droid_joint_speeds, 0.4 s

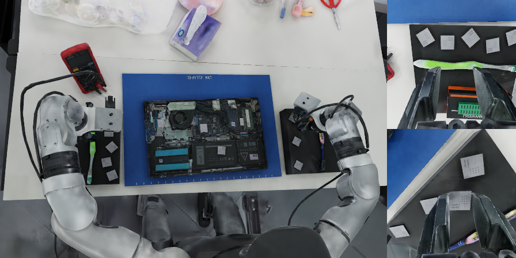R joints -84 -62 78 36 23 46 71, 326 -284 72, 4 6 -100, 74 -67 -1, 21. L joints -85 78 -84 42 -29 -15 -86, 295 289 125, -2 -25 -97, -100 0 2, 34. Camera 150 200 858, 20 -20 -96, -3 -98 19

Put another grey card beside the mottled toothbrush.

[0.09, 0.00, 0.00, 0.15, -0.01, -0.23, 0.01, 1.00, 0.00, 0.00, 0.00, 0.00, 0.00, 0.00, 0.00, 0.59]
